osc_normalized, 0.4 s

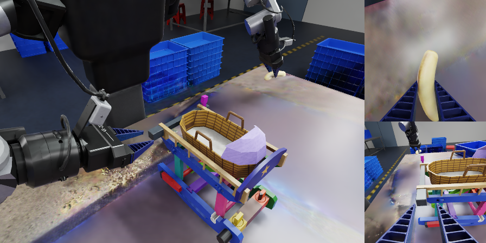R 369 -141 214, -3 97 -24, 100 2 -4, 41. L 262 617 109, 14 49 -86, 95 -30 -1, 30. Camera 720 -321 550, -61 51 -60, 64 77 0

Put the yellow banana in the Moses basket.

[0.000, 0.000, 0.000, 0.000, 0.000, 0.000, 0.21, 0.165, -0.562, 0.406, -0.004, -0.005, -0.288, 1.00]
